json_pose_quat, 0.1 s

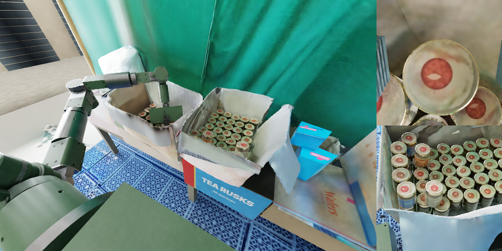R 478 -191 485, 23 80 -55, 96 -28 0, 86. L 479 328 131, -40 -29 -87, -52 86 -4, 58. Base. Head 29 40. Camera 131 30 583, 67 37 -65, 46 -89 -3
{"right": {"position": [0.478, -0.191, 0.485], "rotation": [0.284, -0.705, -0.528, -0.379], "gripper": 0.086}, "left": {"position": [0.479, 0.328, 0.131], "rotation": [0.241, 0.254, -0.932, 0.090], "gripper": 0.058}, "base": [0.000, 0.000, 0.000], "head": [0.498, 0.699]}

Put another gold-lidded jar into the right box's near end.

{"right": {"position": [0.478, -0.192, 0.485]}, "left": {"position": [0.475, 0.326, 0.124], "gripper": 0.056}, "head": [0.499, 0.698]}
